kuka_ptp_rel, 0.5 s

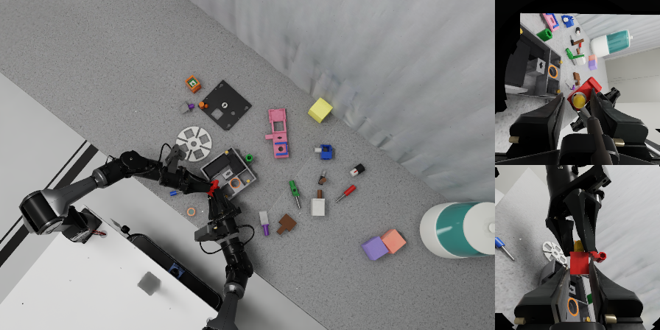R joints 23 93 -36 -45 -58 -19, 333 -15 125, 52 86 -4, 56 -30 77, 26. L joints -15 89 -54 -89 44 39, 334 29 138, 41 -83 -37, -18 -48 86, 38. Camera 274 -165 1503, 13 9 -99, 61 -79 1

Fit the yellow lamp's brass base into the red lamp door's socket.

R: GRIP(0.0)
L: PTP_REL {A1 3.75, A2 -3.10, A3 1.33, A4 3.22, A5 3.41, A6 -2.11}
L: GRIP(38.3)
